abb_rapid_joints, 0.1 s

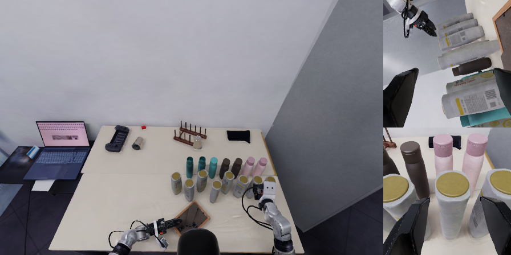R joints -20 -58 -29 -19 77 63 -23, 344 -317 194, 91 -11 -39, -12 -99 1, 51. L joints -11 68 -20 -10 71 -42 41, 218 74 124, 25 -97 -2, 31 10 -94, 75. Camera -43 44 1009, 69 -4 -72, -4 -100 2
T_ROB_R: MoveAbsJ [-19.6,-57.6,-28.6,-18.6,76.8,63.1,-23.5], vmax, fine, tool0;
T_ROB_R: g_MoveTo 51.3;
T_ROB_L: MoveAbsJ [-10.8,68.2,-19.9,-9.6,70.8,-42.3,40.9], vmax, fine, tool0;
T_ROB_L: g_MoveTo 75.4;

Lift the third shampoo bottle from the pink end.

T_ROB_R: MoveAbsJ [-24.2,-57.5,-29.2,-21.9,86.4,67.9,-34.1], vmax, fine, tool0;
T_ROB_R: g_MoveTo 61.0;
T_ROB_L: g_MoveTo 76.2;
